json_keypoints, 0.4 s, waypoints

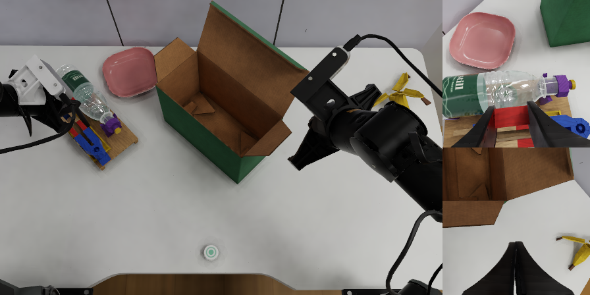R 286 -161 275, 51 10 -85, 62 -73 28, 0. L 401 302 147, 44 -47 -77, -73 -69 0, 30. Camera -5 2 856, 39 -1 -92, 0 -100 1
{"right": {"points": [225.0, -173.3, 377.5, 279.9, -153.9, 272.1, 292.4, -168.5, 277.8]}, "left": {"points": [347.7, 358.2, 239.3, 382.4, 285.1, 147.2, 418.7, 319.4, 147.2]}}

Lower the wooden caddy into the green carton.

{"right": {"points": [223.8, -173.5, 377.7, 279.2, -154.2, 272.5, 291.6, -168.9, 278.3]}, "left": {"points": [336.6, 349.4, 292.9, 382.0, 287.6, 200.0, 396.5, 301.4, 200.2]}}
